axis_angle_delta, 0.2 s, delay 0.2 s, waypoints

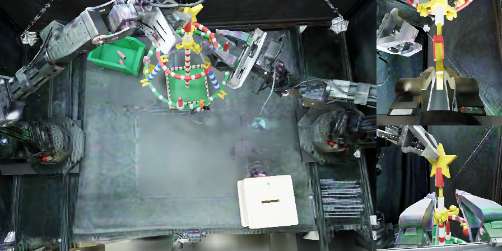R 174 -64 409, 44 83 34, 88 -48 4, 28. L 201 8 481, 44 -73 -52, 86 52 0, 9. Camera -165 19 1052, 21 -1 -98, -4 -100 0

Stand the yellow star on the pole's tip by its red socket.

right position: 0.0 0.0 0.0; rotation: 0.33 0.66 -0.68 0.5; gripper: 2.9
left position: 0.0 0.2 0.5; rotation: -0.76 -0.65 -0.09 1.8; gripper: 0.0
